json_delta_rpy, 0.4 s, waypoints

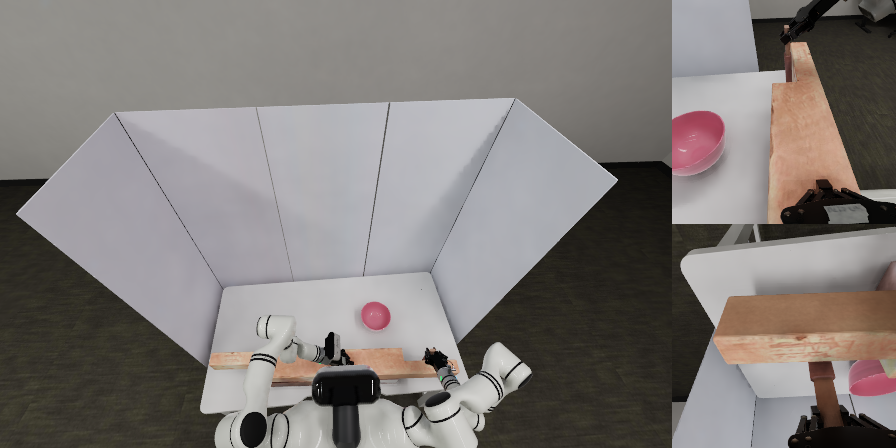R 269 -387 206, 77 -2 -63, 3 100 -1, 24. L 253 -53 157, -2 -71 -70, -100 2 0, 0. Camera -77 34 1421, 66 -4 -75, -5 -100 1

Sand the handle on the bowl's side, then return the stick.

{"right": {"position": {"x": -1.4, "y": 26.4, "z": -0.6}, "rotation": {"roll": 0.2, "pitch": 0.6, "yaw": -0.1}, "grip": 0.00}, "left": {"position": {"x": 0.0, "y": 2.7, "z": -1.9}, "rotation": {"roll": 0.5, "pitch": 0.0, "yaw": 0.0}}}
